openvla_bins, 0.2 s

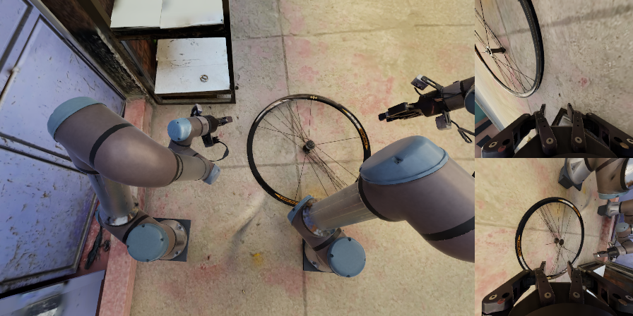R 536 -146 831, -53 17 83, -84 -2 -53, 51. L -55 -168 1043, 49 -24 84, -84 13 53, 52. Camera 1083, -4 -28 -96

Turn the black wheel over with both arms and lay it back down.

146 126 166 118 107 124 149 144 162 127 116 148 123 148
